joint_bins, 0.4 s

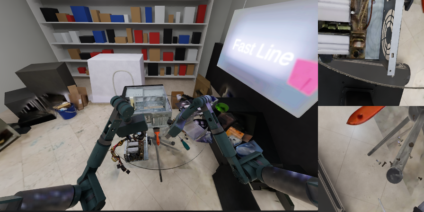R joints -53 91 67 -93 30 107 -29, 548 -73 156, 18 36 -91, 90 -44 0, 80. L joints -114 -113 132 -108 2 128 -59, 492 120 181, 18 -14 -97, 21 -96 17, 80. Torso joints 0. Base. Camera 104 2 695, 80 -1 -61, 0 -100 1

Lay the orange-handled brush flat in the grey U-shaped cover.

128 128 128 128 128 128 128 255 128 128 128 128 128 128 128 255 128 144 130 128
